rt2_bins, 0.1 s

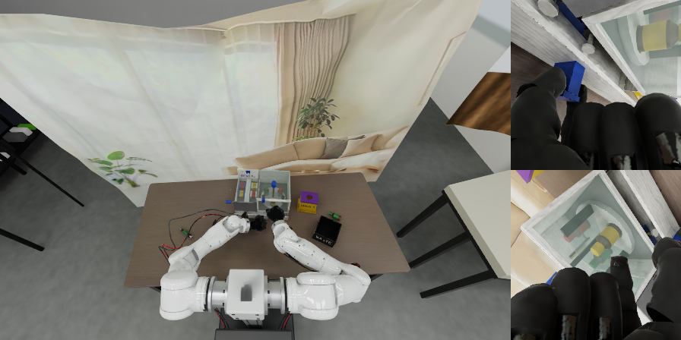R 449 -121 161, 25 9 -96, -97 -3 -26, 31, tips -28 -131 198, -5 -165 186, -18 -126 102, 0 -129 94, 5 -127 81. L 486 -40 35, 67 -4 -74, -5 -100 0, 16, tips -17 149 188, -7 164 184, -16 121 101, -5 122 92, 9 124 83. Camera -127 -53 1317, 62 3 -78, 1 -100 -3

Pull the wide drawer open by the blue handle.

0 128 128 128 128 128 128 173 128 128 128 128 128 128 128 128 128 128 128 128 128 128 128 110 129 128 128 128 128 255 128 128 128 128 128 128 128 128 128 128 128 128 128 128 128
